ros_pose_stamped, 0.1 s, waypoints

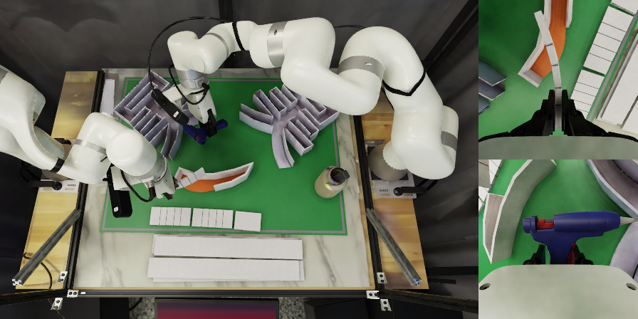R 91 49 81, -40 -15 -90, 71 57 -41, 36. L -104 138 132, 3 -9 -100, -96 -29 0, 7. Camera -332 -57 970, 34 1 -94, 0 -100 -1
right_pose: {position: {x: 0.0909, y: 0.0486, z: 0.0813}, orientation: {x: -0.435, y: -0.873, z: 0.158, w: 0.151}}
right_gripper: {position: 0.0360}
left_pose: {position: {x: -0.1039, y: 0.1384, z: 0.1321}, orientation: {x: 0.802, y: -0.595, z: 0.037, w: 0.027}}
left_gripper: {position: 0.0068}

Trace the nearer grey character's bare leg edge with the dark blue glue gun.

right_pose: {position: {x: 0.0897, y: 0.0457, z: 0.0498}, orientation: {x: -0.436, y: -0.872, z: 0.163, w: 0.150}}
right_gripper: {position: 0.0223}
left_pose: {position: {x: -0.1035, y: 0.1380, z: 0.1323}, orientation: {x: 0.804, y: -0.593, z: 0.035, w: 0.029}}
left_gripper: {position: 0.0000}
